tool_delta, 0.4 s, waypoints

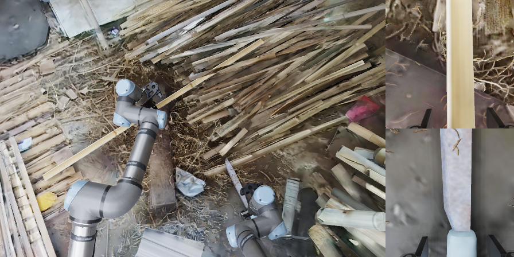R 273 1576 369, 0 100 0, 93 0 37, 67. L -180 1466 869, 35 91 21, 53 0 -85, 62. Camera 1591, 0 89 46, 100 0 0

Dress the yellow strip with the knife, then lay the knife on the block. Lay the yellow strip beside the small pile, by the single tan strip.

R499500502500499500501 L500500500500500500499
